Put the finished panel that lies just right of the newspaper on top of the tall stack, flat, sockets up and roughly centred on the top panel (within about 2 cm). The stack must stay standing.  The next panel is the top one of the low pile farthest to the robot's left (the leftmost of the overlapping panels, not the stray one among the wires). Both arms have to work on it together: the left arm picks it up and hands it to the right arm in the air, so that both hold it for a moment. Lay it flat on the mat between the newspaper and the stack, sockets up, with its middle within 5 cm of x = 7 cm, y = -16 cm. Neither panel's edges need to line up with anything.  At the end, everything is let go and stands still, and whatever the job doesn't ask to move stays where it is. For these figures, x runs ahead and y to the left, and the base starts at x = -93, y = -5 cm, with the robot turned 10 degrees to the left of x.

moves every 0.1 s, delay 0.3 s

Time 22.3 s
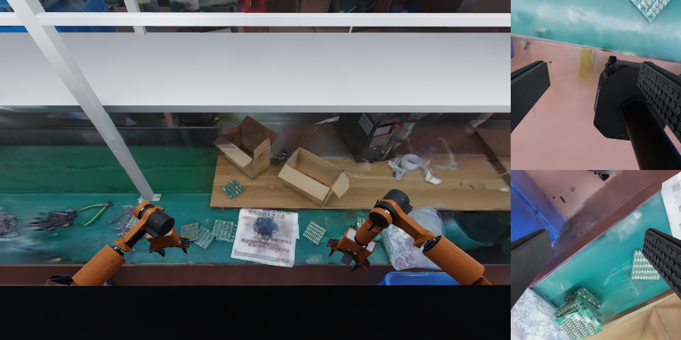C552 R577716314499600499420500560073e637633265 L427730326500600499599500515073e396645255 E500552

B520499500
B520498500
B520498500
B520498500
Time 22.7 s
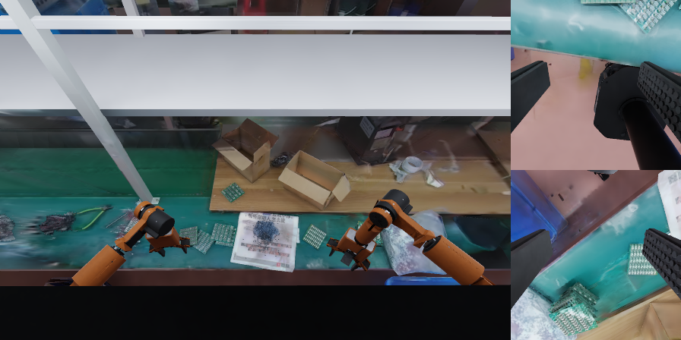C552 R578715315499600499420500560073e637632266 L427728328500600499599500515073e396644257 E500552

B519498500
B519499500
B519499500
B519499500
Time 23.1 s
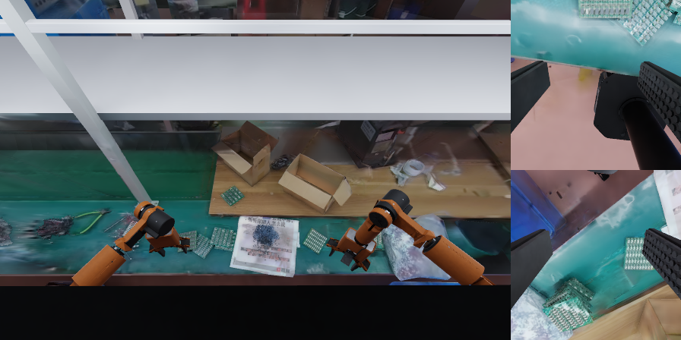C552 R576717319499600499420500561073e636634270 L426731331500600499599500514073e395646261 E500552

B519498500
B520498500
B520498500
B520498500
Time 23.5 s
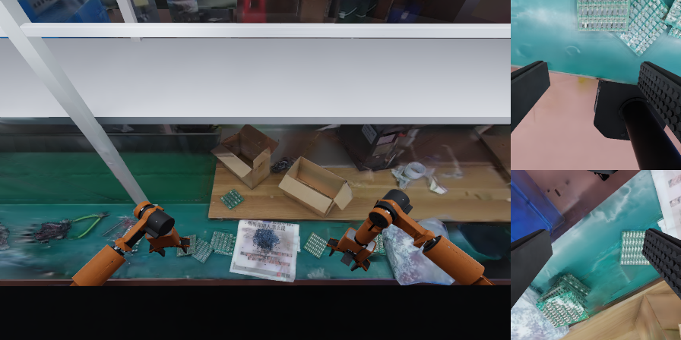C553 R574724315499600499420500560073e634640267 L423737327500600499599500515073e393652256 E500552

B519498500
B519499500
B519499500
B519499500
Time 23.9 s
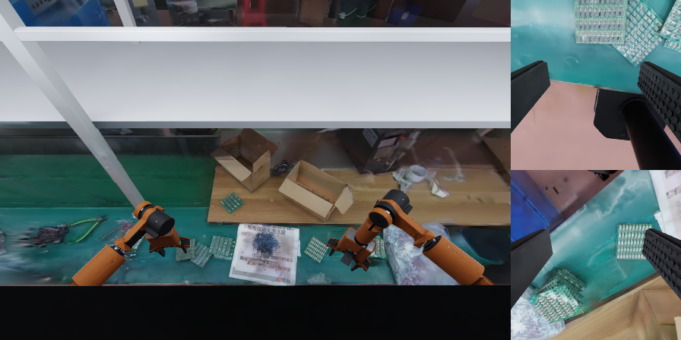C552 R576714317499600499420500560073e635631269 L425727329500600499599500515073e395643259 E500552

B519498500
B520498500
B520498500
B520498500
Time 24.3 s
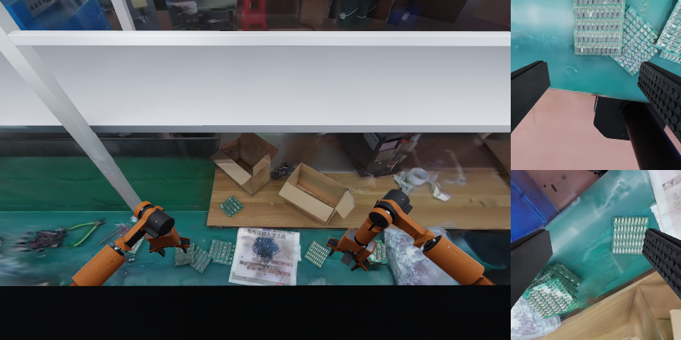C552 R574717317499600499420500560073e634634269 L424730329500600499599500515073e393646259 E500552

B520499500
B519499500
B514499500
B509499500
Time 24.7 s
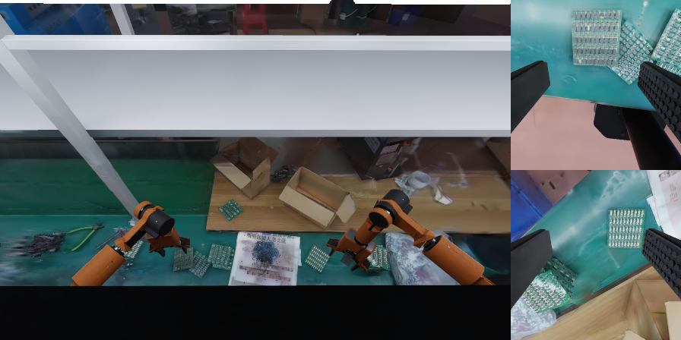C552 R577717317499600499420500560073e636634269 L426730329500600499599500515073e396646259 E500552

hold
hold
hold
hold
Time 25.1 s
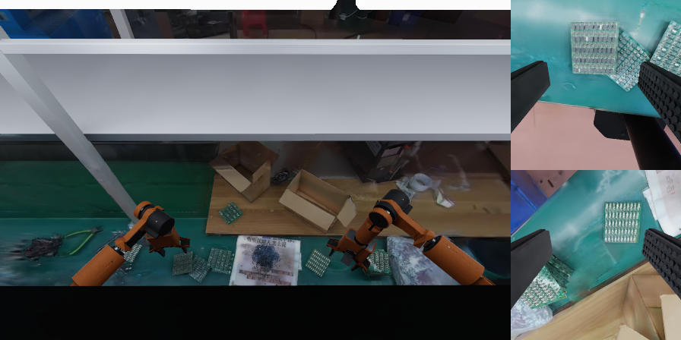C552 R576718318499600499420500560073e636634270 L425731329500600499599500516073e395647258 E500552

R498505503 L501504501499500500500
R496510506500500499500 L502507501498500500500
R495512506 L502507501498500500500
R494512506499499499500 L503507501498500500500
R495511506 L502507501498500500500
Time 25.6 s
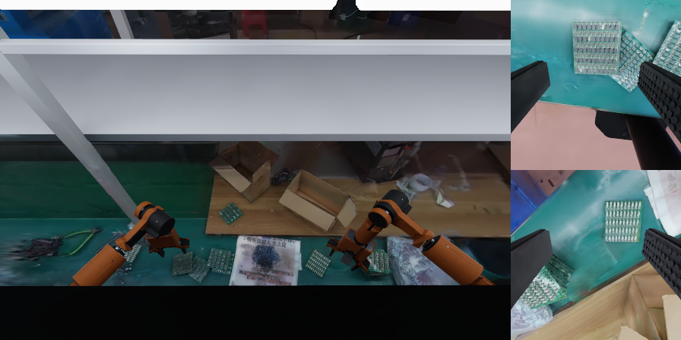C552 R576719318500600499420501560073e635635270 L425732328499600498599501516073e395646259 E500552

R495511506499500499500 L502507501498500501500
R495511506 L502506501498500501500
R494511506499500498500 L502506502498501500500
R494512506 L502507502498501500500
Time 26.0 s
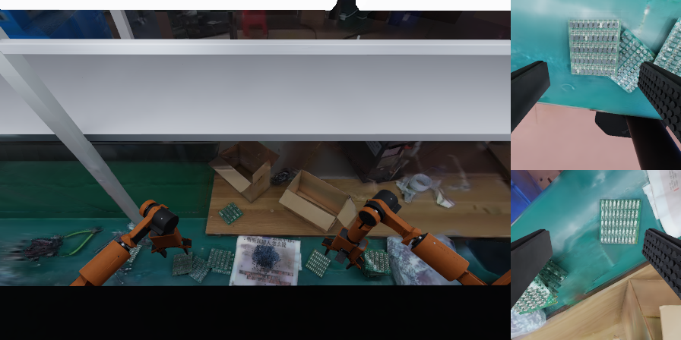C552 R574724321502600498420502559073e631636273 L426735329499600495599502515073e397646262 E500552

R493511506e484506502 L502507501498500500500
R494511506499500499500e484506501 L502507501498500500500
R494511504 L502506501498500501500
R494510505499499499500 L501506501
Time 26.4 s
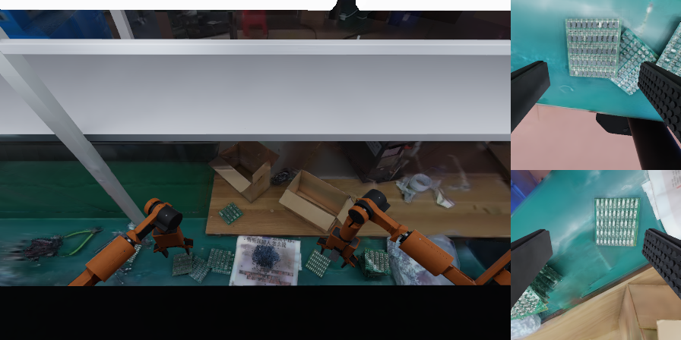C552 R571729324504600497420505559073e625637275 L426738329498600492599503515073e399645265 E500552

R495511506 L501507501498500500500
R494512506 L501508500
R495512506500500499500 L501508501
R494511506e483504502 L501508501499500500500
